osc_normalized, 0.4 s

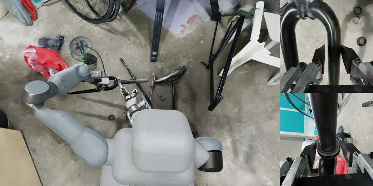R 479 203 241, 87 49 -12, -1 -22 -98, 46. L 440 292 229, -1 -35 -94, -100 -5 2, 27. Camera -19 53 1531, 31 1 -95, 3 -100 0

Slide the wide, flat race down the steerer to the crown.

[-0.004, 0.014, -0.008, -0.001, 0.000, -0.001, 1.00, -0.006, -0.005, -0.002, 0.000, 0.000, 0.000, 1.00]
